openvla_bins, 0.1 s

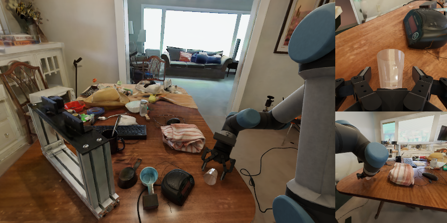R 193 268 704, -48 82 -31, -83 -31 47, 72. Camera 563, 8 -89 -44

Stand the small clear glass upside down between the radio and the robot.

128 128 127 128 127 128 96
